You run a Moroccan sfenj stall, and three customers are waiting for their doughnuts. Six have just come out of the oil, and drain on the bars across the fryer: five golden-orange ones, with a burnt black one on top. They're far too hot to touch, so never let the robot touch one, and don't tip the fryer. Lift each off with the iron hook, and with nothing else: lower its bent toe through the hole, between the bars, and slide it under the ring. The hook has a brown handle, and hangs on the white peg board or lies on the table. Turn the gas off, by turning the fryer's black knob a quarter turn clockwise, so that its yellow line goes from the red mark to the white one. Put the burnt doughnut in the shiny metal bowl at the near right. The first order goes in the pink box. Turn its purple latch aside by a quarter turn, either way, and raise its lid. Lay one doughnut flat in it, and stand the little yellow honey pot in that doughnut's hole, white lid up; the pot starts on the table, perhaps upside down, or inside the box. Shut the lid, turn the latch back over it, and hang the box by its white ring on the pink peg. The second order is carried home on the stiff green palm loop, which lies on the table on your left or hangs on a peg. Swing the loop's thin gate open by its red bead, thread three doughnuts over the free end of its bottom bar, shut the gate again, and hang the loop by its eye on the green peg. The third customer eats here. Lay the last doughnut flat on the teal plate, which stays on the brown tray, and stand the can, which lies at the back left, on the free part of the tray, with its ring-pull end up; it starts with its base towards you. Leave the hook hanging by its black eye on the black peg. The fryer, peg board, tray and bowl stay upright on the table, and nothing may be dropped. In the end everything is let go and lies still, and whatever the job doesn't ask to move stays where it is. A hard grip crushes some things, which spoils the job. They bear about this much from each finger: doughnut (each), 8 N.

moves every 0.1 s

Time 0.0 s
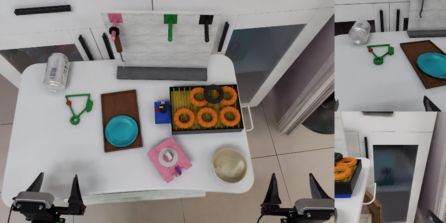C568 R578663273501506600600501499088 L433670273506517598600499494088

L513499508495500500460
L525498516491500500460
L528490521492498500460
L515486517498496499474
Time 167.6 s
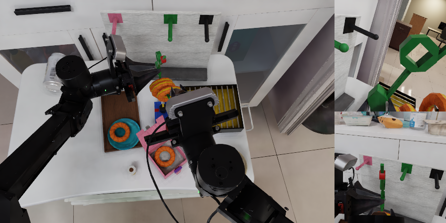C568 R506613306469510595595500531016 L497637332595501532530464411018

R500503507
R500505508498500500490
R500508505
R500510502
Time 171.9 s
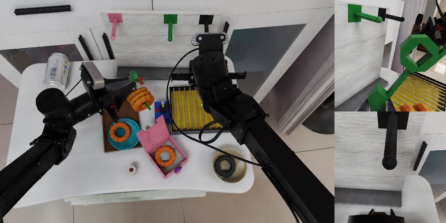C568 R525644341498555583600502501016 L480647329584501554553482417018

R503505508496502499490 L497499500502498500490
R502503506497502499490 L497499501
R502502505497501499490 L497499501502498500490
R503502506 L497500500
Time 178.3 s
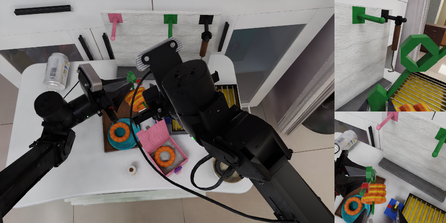C568 R497617310459560569586501551030 L479647329583499556555484418018

R490505495499496499500
R490508495498497499500
R490508495498497499500
R490507496499497499500
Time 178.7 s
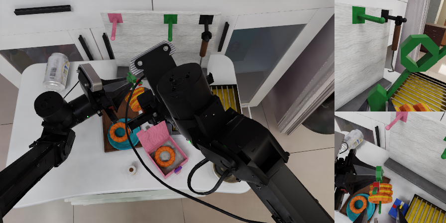C568 R494617308457560567584501554030 L479647329583499556555484418018

R491507497499497499500
R493507498
R495506500
R496505500
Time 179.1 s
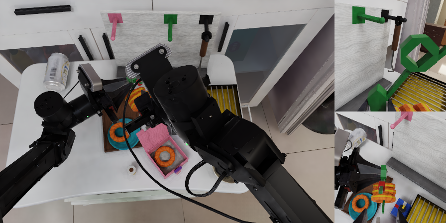C568 R493618307455561566583501555030 L479647329583499556555484418018

R497504500
R497505501
R497505501
R497504501
R498503500
hold
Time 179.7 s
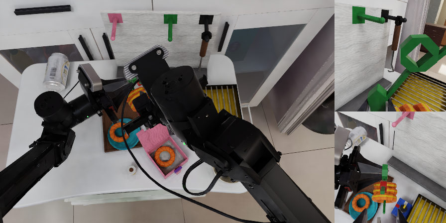C568 R492619307456561565583501556030 L479647329583499556555484418018

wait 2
R496505506
R492510511
R489514515
R490514516
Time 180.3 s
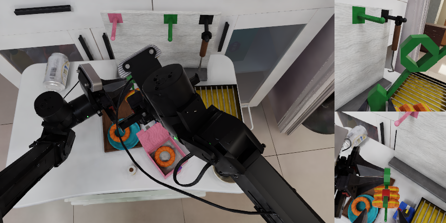C568 R489623311456562565583501556030 L479647329583499556555484418018

R493509514
R494506512
R497503507
R498501504
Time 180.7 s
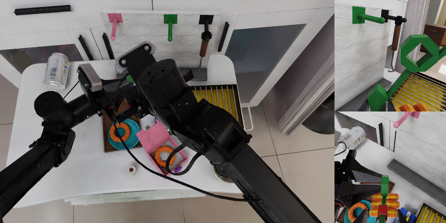C568 R487626315456562565583501556030 L479647329583499556555484418018

R500500502501500500471
R500500501500500500471
R501500501500501500484
R501500500500501500493
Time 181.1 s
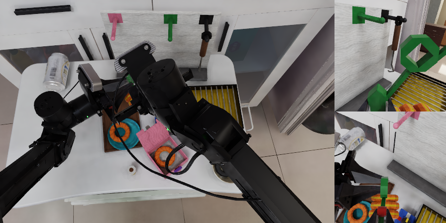C568 R487626315456561565583501556008 L479647329583499556555484418018

R501500500500500500493
R501500500500500500493
R502503497
R504506494
R506512491
R507516490
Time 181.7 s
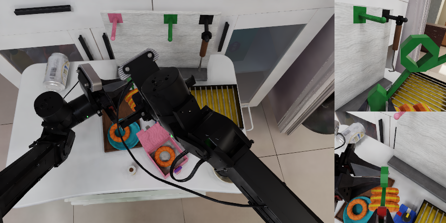C568 R488629313456562565583501556008 L478647329583499556556484418018

R505519493
R503519496
R500518500
R499516502
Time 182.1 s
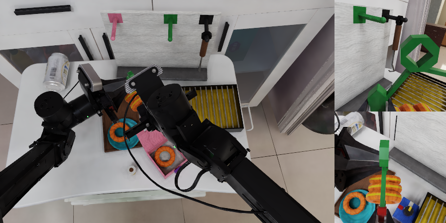C568 R489639311456562565583500556008 L479647329583499556555484418018

R498509502
R498506503
R497506503
R497507504
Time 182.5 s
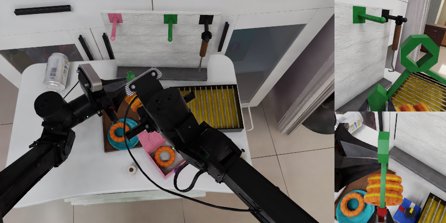C568 R489642312456562565583500556008 L479647329583499556555484418018

R497507505
R497507504
R497506505
R497506505
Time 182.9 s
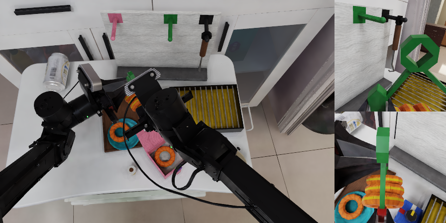C568 R488645313456562565583500556008 L478647329583499556555484418018

R496506506
R497504504
R498502503
R499500501
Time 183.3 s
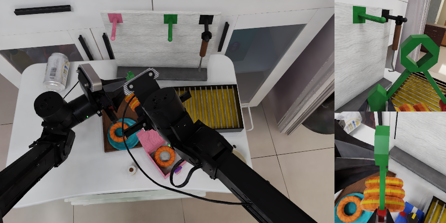C568 R487646314456561565583501556008 L478647329583499556555484418018

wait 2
R500500501500500500517
R500500501500500500517
R500500501500500500513
hold
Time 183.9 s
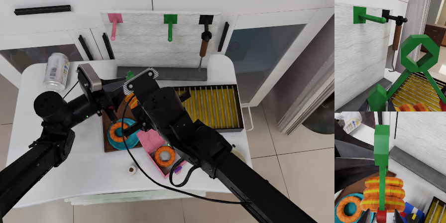C568 R487646314456561565583501556024 L478647329583499556555484418018

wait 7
R503496495
R506492490
R512484481
R517478475
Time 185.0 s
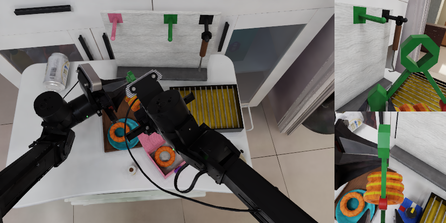C568 R490642310455561565583501556024 L478647329583499556555484418018

R517478475
R522494476497500498518 L502500501500497501490
R527510476494499495518 L503500502501494501490
R527516477493498494510 L503501503500493501490
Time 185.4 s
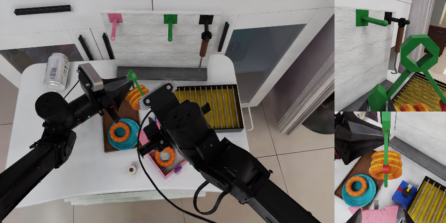C568 R498640301456565562582501557041 L479646329580499560559485421018

R527514477494497495500 L505502505500491501490
R528514476494496495500 L507501506500488502490
R526513477494496495500 L507502506500487502490
R527513476494497494500 L506502506500487502490
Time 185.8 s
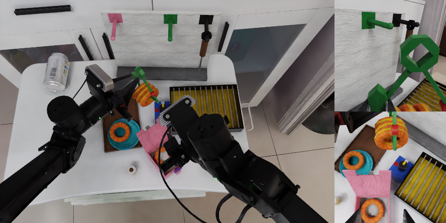C568 R508644293458571556580501560042 L482646331572500570569487429018

R528515475493497494500 L506503507500486502490
R527514476493496494500 L505502507500486502490
R527515476493496494500 L506502506500487502490
R528516474493496494500 L505502506500486502490
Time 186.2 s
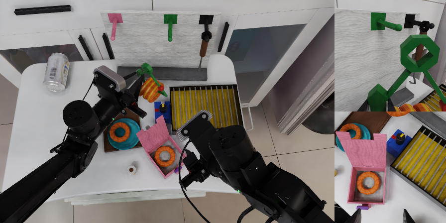C568 R518648285461578549578500562042 L485646333559501581580489441018

R527515475494496495500 L505501506500487502490
R524520478493496495500 L506500508501485502490
R522525481493496494500 L507500509501484502490
R517522485494497495500 L505503507500487502490
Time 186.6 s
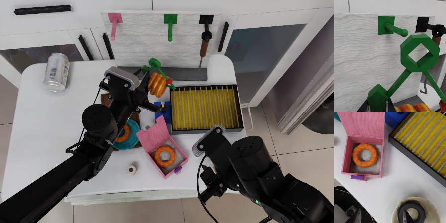C568 R527654279463583542576500565042 L488645335546500589589492454018

R509512491497498497500 L505503507500486503490
R502504495 L507502509500483503490
R501503497 L508503510500480503490
R501503497 L509504510500480503490
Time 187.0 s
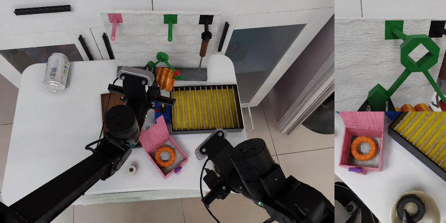C568 R529656277465584540575500566042 L491644338527500596596495473018

R501503497 L506504511500480503490
R501502498 L503504511500482503490
R500502498 L501504508500487503490
R500501498 L499505507499492503490
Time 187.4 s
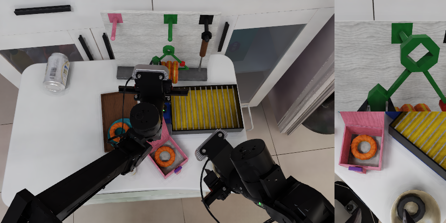C568 R529657277465585540575500566042 L494644342506499600600498494018

L499504508499495502490
L500504509499497501490
L500505509
L500506508499498502490
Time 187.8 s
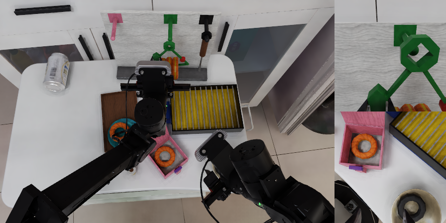C568 R529657276465585540575500566042 L494643344502498600600498498018

L501505505
L500505503
L500505502
L500505501
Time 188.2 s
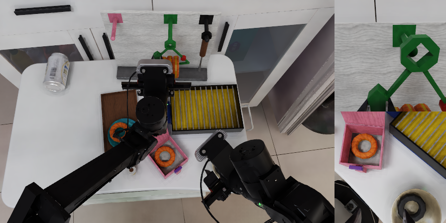C568 R529657276465585540575500566042 L495644345502498600600499498018

L500505501
L500503501
L500502501
hold
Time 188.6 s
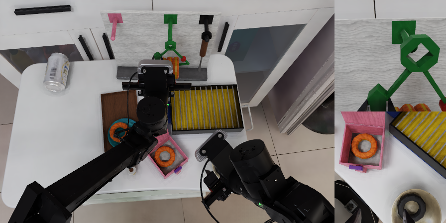C568 R529657276465585540575500566042 L495645345502499600600500498018

hold
hold
L499501504
L499502507
L499501511
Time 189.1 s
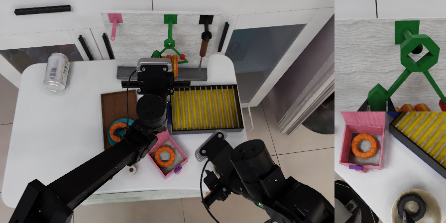C568 R529657276465585540575500566042 L494645347500499600600500500018

L500500512
L502500512
L500500512
L501500508
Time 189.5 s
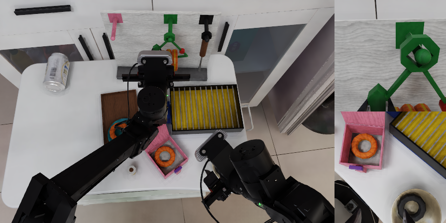C568 R529657276465585540575500566042 L494645352500499600600500500018

L501500506
L502500506
L502500507
L501500506
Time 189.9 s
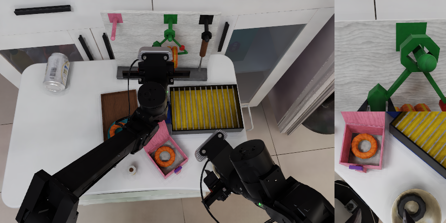C568 R529657276465585540575500566042 L494645354500499600600500500018

L501502505
L501503504
L502502503
hold
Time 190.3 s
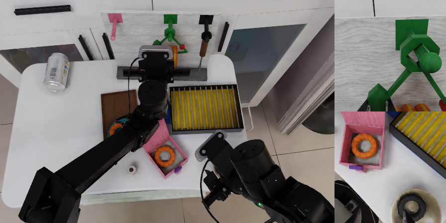C568 R529657276465585540575500566042 L494646355500499600600500500018

hold
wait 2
L500500500500501500514
L500500500500500500511
L500500500500500500508
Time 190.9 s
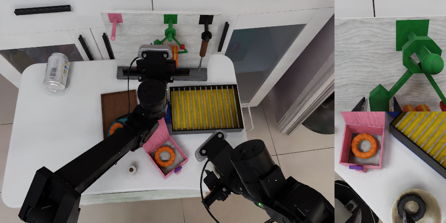C568 R529657276465585540575500566042 L494646356501499600600500499027

hold
hold
hold
hold
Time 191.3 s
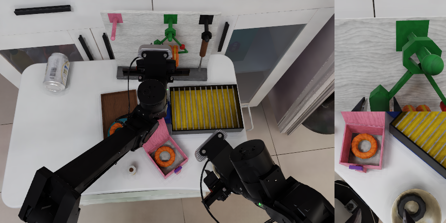C568 R529657276465585540575500566042 L494646356501499600600500499027

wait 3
L500501492
L500501485
L499498476
L500494469
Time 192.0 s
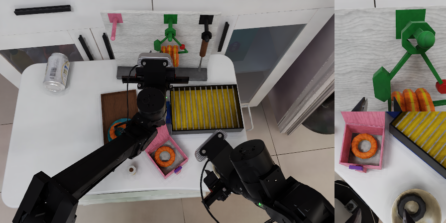C568 R529657276465585540575500566042 L494648350501501600600501499027

R486504500500498500500 L499494470
R471508499499495500500 L499496474
R467510500499495500500 L498497478
R467509501500496500500 L485493489495500500540
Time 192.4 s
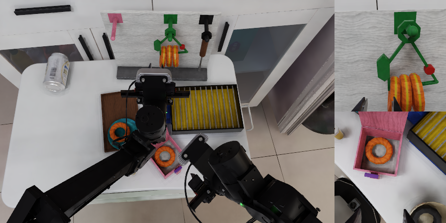C568 R521660275463586535571501571042 L494647341501500600600500499027

R466508502500497499500 L470489499490500500540
R467508502500497499500 L465490504487499500540
R467509501500497499500 L465501504486500501527
R465509501500496500500 L467508503484501501514
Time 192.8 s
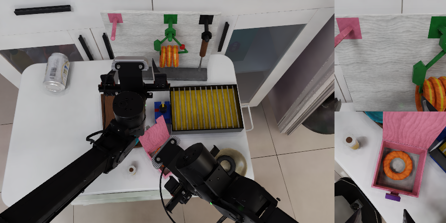C568 R508663274462587532566501575042 L481643341499513599600500501083

R467509501500496500500 L470508503485502501500
R467509501500496500500 L467509503486501501500
R465509501500496499500 L466511503485501501500
R467509501500496499500 L469511502486501500500
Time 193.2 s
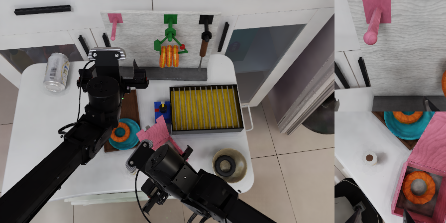C568 R495667274461588529560501580042 L469646343500531595600501500086

R470513502500497499500 L469511502486501500500
R471516504500497500500 L468511502486501500500
R472517504500497500500 L469511501486502501500
R484509503 L468511501486501501500
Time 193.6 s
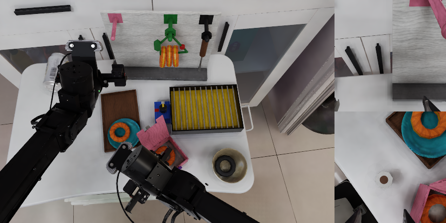C568 R483674274461589525556501583042 L454649344500548588600499500086

R493502502 L467513502485502501500
R498498503 L469514502485502501500
R499499502 L468517501484502501500
L468516501484502501500
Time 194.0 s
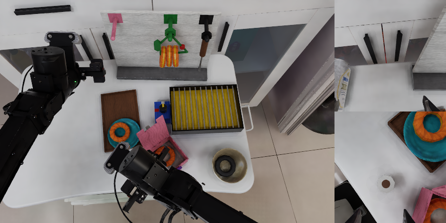C568 R482673274461588526556501583042 L442652346500560580600499500086

R499501502 L470515500485502502500
L469517499485502502500
L468518499484502501500
L470518499485502501500
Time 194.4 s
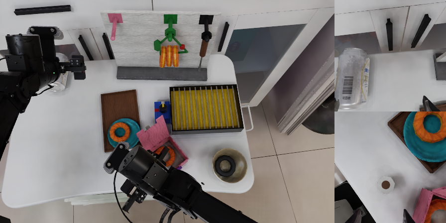C568 R482674274460588526556501583042 L427657347500574567600500500086

L471522498485501501500
L474523499485502500500
L477523498485502500500
L485517496489502500500
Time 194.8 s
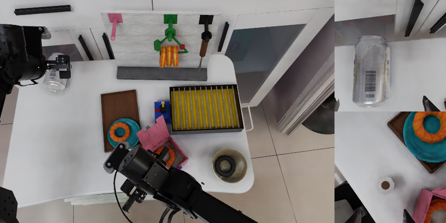C568 R482674274460588526556501583042 L418663348499583556600500500086

L491516497492502500500
L494515500493502500500
L495516500493501500500
L495515498494501500500
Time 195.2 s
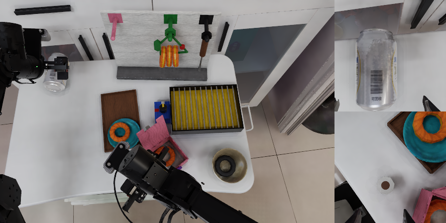C568 R482674275460588526556501583042 L414668349500588548600501500086

L494511498495501500500
L495509499496501500500
L497509499496501500500
L497509499496501500500
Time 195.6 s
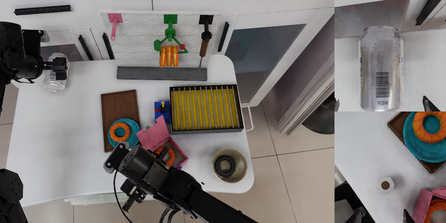C568 R482674275460588526556501583042 L412671349499589546600501500086

L497509498496501500500
L497508497496501499500
L499505497497501499500
L500503497
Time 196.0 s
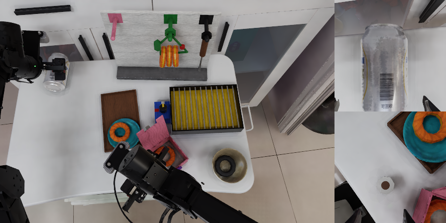C568 R482674275460588526556501583042 L411673350500590544600501500086

L501502497
L502503497
L502503497
L501503497
L501503498
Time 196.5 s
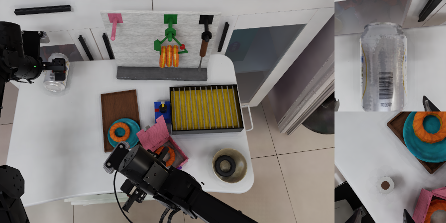C568 R482674275460588526556501583042 L411673349500590543600500499086

L501502499
hold
hold
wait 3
R496509503
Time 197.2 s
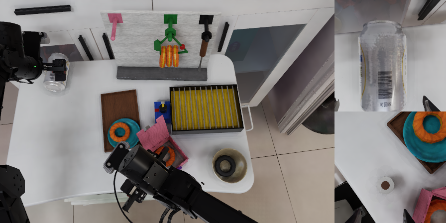C568 R482674275460588526556501583042 L411673349500591542600500499086

R493517505
R494515504
R495513504
R495512504
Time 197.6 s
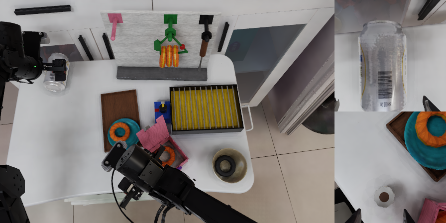C568 R479679277460588526556501583042 L411673349500591542600500499086

R495513503
R496511502
R498508502
R498508501
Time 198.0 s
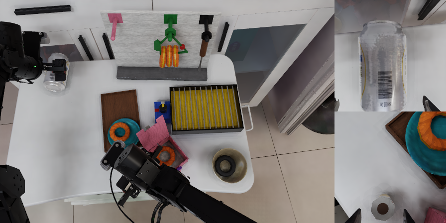C568 R478683278460588526556501583042 L411673349500591542600500499086

R498508501
R498509501
R499507500
R499505500
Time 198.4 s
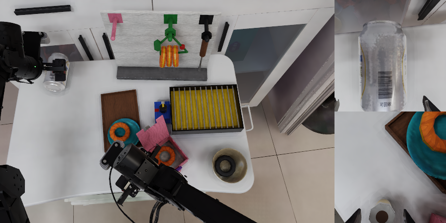C568 R477685278460588526556501583042 L411673349500591542600500499086

R500504500
R500503499500500499493
R500502499500500499493
R500501499500500500486
